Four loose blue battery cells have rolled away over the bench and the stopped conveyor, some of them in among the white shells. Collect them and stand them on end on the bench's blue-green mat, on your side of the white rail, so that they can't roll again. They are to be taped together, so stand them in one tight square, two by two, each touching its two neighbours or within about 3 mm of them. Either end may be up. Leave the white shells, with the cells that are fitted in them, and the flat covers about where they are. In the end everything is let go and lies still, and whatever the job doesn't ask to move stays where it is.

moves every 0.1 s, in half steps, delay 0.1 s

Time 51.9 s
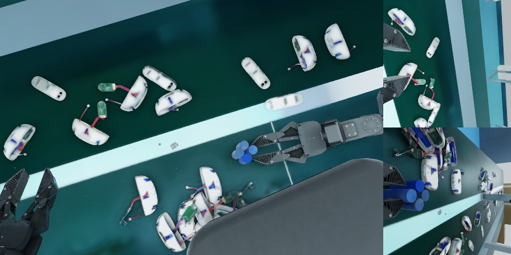C580 R536699270411542481479500598021e634603277 L427660258499558581600497504042e431572136

R496500499
hold
R498502499
hold
hold
hold
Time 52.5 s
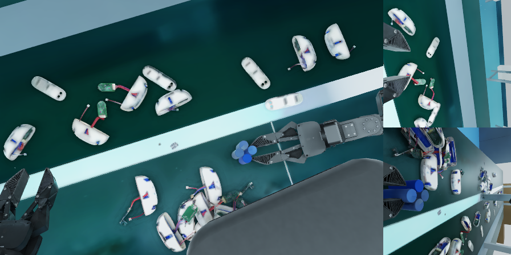C580 R535699270411541481479500598021e634604278 L427660258499558581600497504042e431572136

hold
R498500499500500500514
R498500499500500500509
R500500500500500500507
hold
hold
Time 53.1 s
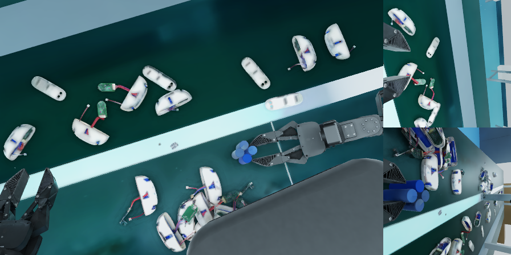C580 R535700270411542481479500598029e634603277 L427660258499558581600497504042e431572136

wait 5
R512498503
R524496505
R543488510
R555478511
R564460516501502498511
R565446519501502498511
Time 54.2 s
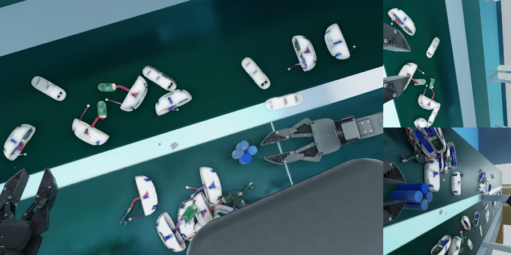C580 R544695271411541480478500598030e638599274 L427660258499558581600497504042e431572136

R551440517500502500523
R539442515502502501518
R522456510502502501518
R513470512502502501510
R504484507502500501506
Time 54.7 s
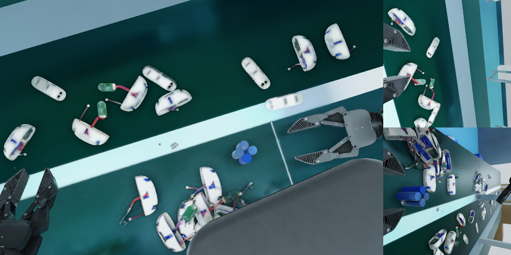C580 R554683273411542481479500598056e647589264 L427660258499558581600497504042e431572136

R500494506
R499498502
hold
hold
hold
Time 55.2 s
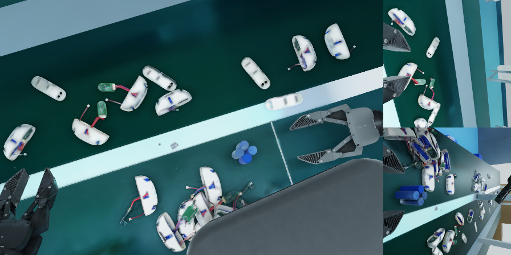C580 R555682274411542481479500598060e648587262 L427660258499558581600497504042e431572136

hold
hold
hold
hold
hold
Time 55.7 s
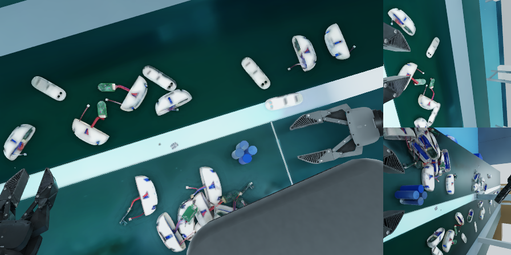C580 R555682274411542481479499598060e648587262 L427660258499558581600497504042e431572136

hold
hold
hold
hold
hold
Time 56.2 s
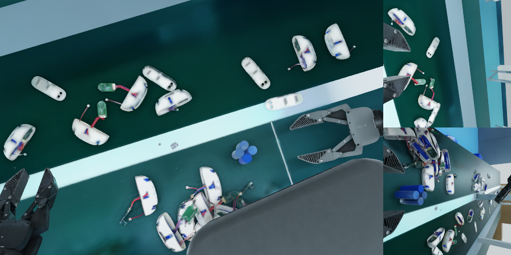C580 R555682274411542481479499598060e648587262 L427660258499558581600497504042e431572136

done
